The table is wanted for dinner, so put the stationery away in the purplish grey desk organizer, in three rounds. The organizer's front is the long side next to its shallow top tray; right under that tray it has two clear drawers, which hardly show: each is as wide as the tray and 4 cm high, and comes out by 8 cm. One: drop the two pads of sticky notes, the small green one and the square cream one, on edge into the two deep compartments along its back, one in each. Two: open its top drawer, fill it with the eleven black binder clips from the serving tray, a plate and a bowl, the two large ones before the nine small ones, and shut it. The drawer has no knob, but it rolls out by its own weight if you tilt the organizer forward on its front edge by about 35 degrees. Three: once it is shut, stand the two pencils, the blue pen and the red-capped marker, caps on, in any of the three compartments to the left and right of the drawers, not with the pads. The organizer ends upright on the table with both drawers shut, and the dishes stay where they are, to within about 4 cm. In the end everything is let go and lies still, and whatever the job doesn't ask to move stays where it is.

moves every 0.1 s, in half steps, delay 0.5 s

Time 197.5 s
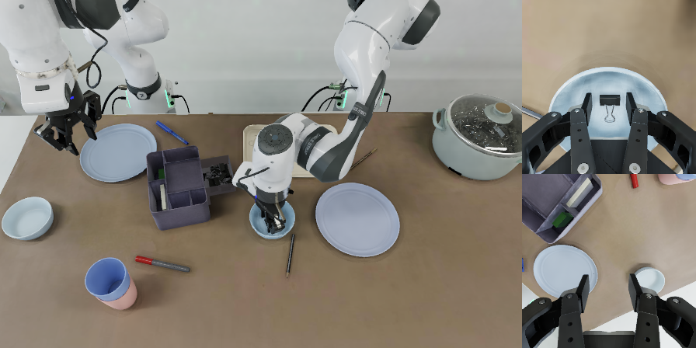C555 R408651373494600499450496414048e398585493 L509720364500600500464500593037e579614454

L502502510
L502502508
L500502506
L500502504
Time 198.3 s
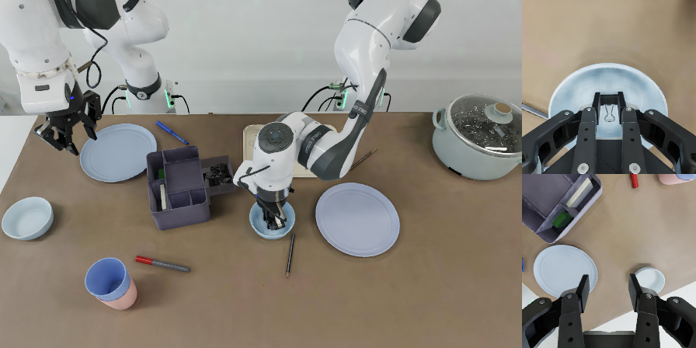C555 R408651373494600499450496414048e398585493 L510720365500600500465500594025e579614454

L498486500
L498472500
L496434504
L492396506
L461368519500502500490
L431354531500506500490
L394368550500510500490
L370390561498512502490
L355422564500512502490
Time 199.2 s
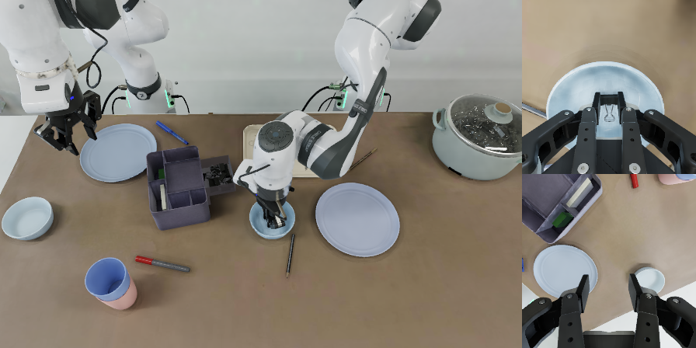C555 R408651373494600499450496414048e398585493 L510718366500600500464500593024e579613455

L355446564500512502490
L372468549500508500490
L387484534500508500490
L420508509
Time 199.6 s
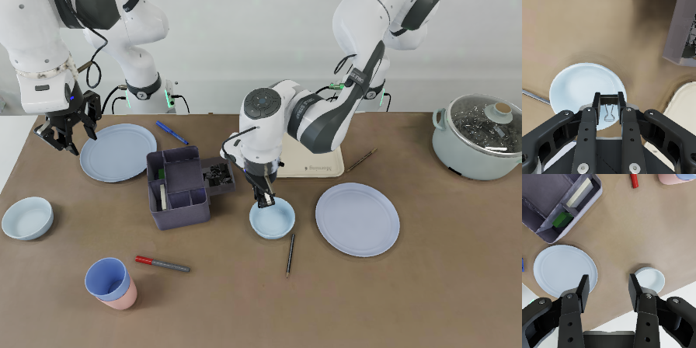C555 R408651373494600499450496414048e398585493 L501700373501600501468500595024e578608460

L448526490
L473532477
L485528469
L485510467494498502490
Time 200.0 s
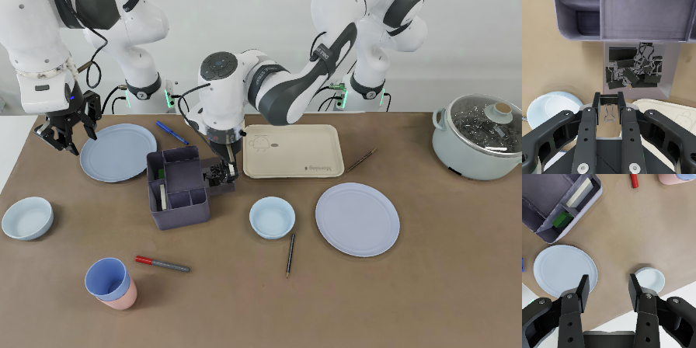C555 R408651373494600499450496414048e398585493 L481693386500600501475499597024e571609464

L487498467494498502490
L487488467492498502490
L489486470492498502490
L489486470492498502490
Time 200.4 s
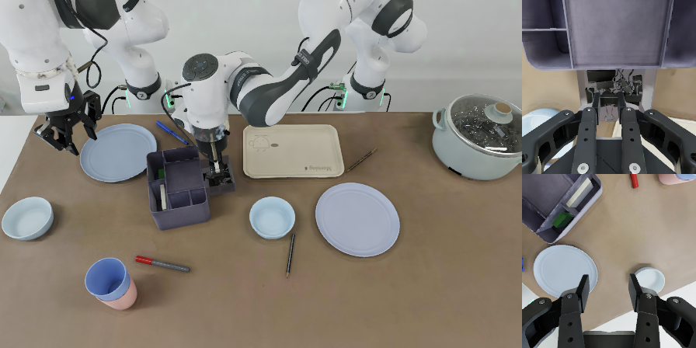C555 R408651373494600499450496414048e398585493 L474698391501600503477497597024e567612462

L491486470494498502490
L491488476
L491492482
L492498490
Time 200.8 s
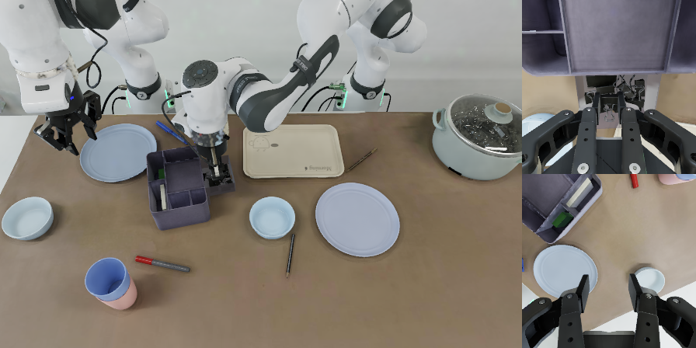C555 R408651373494600499450496414048e398585493 L474700390501600503477497597024e566613462

L496502498
L498502504
L500500508
L500498508
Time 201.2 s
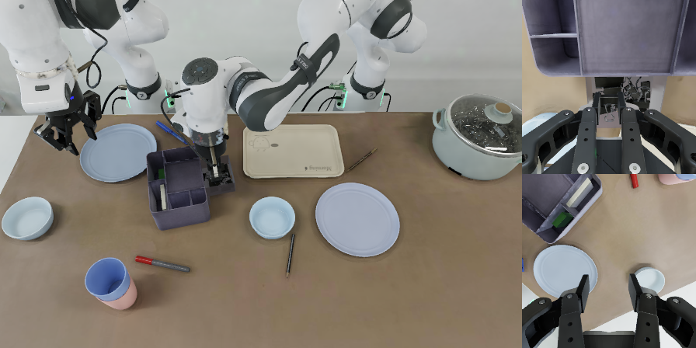C555 R408651373494600499450496414048e398585493 L473698387500600500477500597024e566614461

L502496506
L502496502
L504498500
L504498500
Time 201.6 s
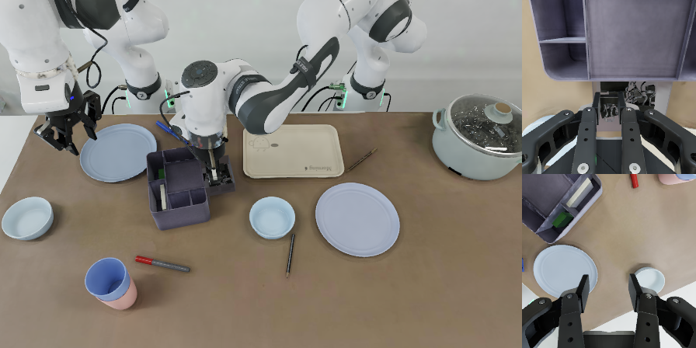C555 R408651373494600499450496414048e398585493 L472699386499600500476500597024e566615460

hold
hold
hold
hold
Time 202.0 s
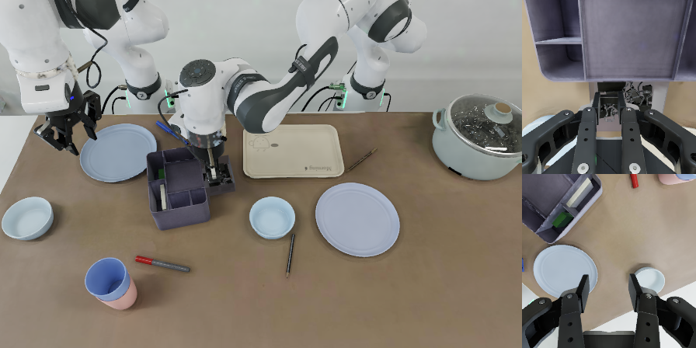C555 R408651373494600499450496414048e398585493 L472699386500600501477499597024e565615460

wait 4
L504500500500500498514
L504500500500500498509
L504484500498500500509
L502468500
L519450515498500502466
L537440529500500502467
L574460563500500506469
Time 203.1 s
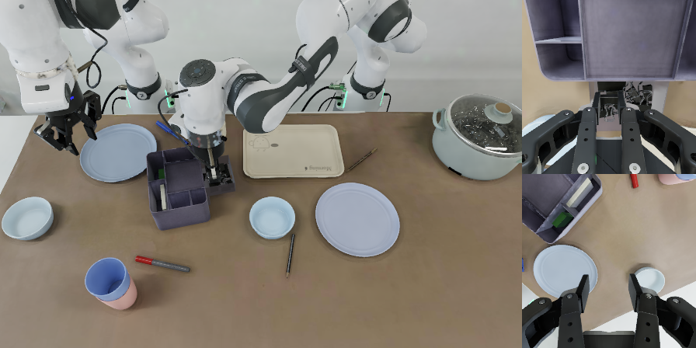C555 R408651373494600499450496414048e398585493 L472699386500600501477499597028e565615460

L604484594502500510486
L620528609500500512500
L630562611498502512500
L614580596498502508500
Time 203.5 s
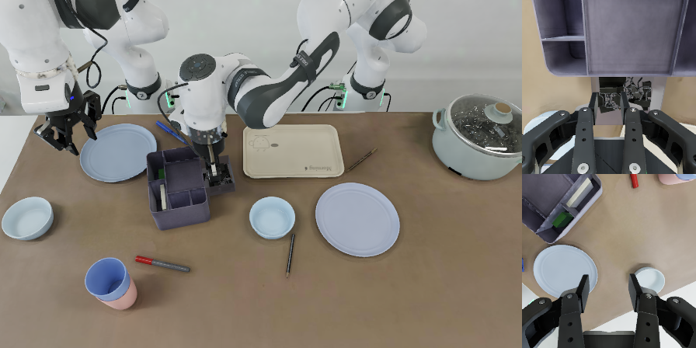C555 R408651373494600499450496414048e398585493 L473695386500600499477501597023e567613462

L593586580498502508500
L560566558498502508500
L535546539500504508500
L515522525500504508500
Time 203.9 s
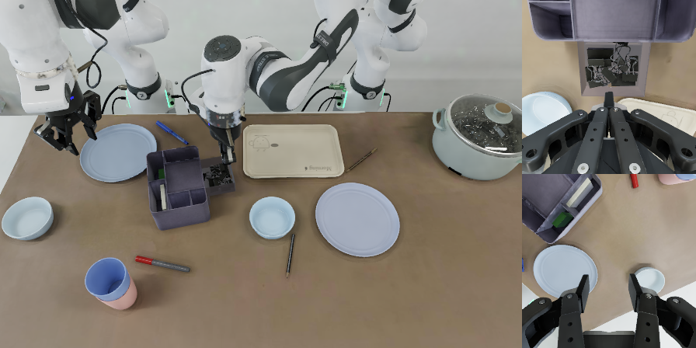C555 R408651373494600499450496414048e398585493 L483692395496600499475500597000e576602470

L503504514500504508500
L498496510500504508500
L496494508500504508500
L496494508500504506500
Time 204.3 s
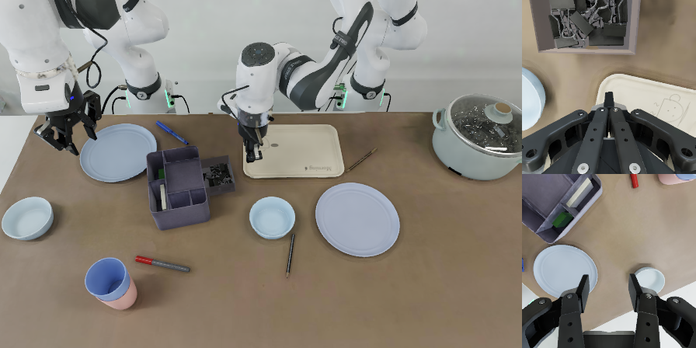C555 R408651373494600499450496414048e398585493 L497703405495600498475501597000e582594481

L496494508502504506500
L498496506500502506500
L500496504
hold
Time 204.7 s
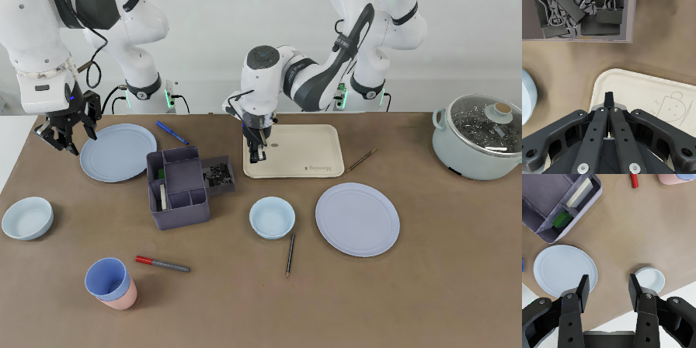C555 R408651373494600499450496414048e398585493 L498706407495600498475501597000e583593482

hold
hold
hold
hold
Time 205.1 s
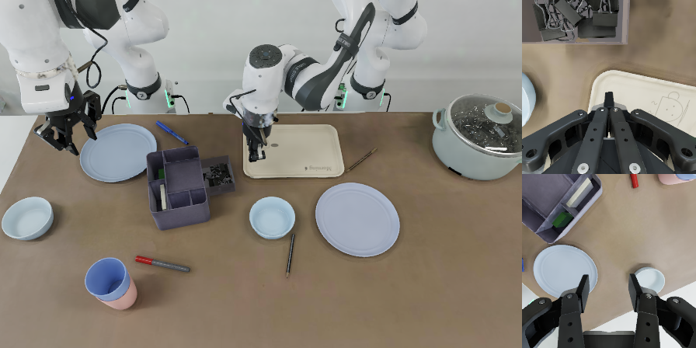C555 R408651373494600499450496414048e398585493 L498705407492600498476500597000e583593483

hold
L491510486
L481520475
L466536453
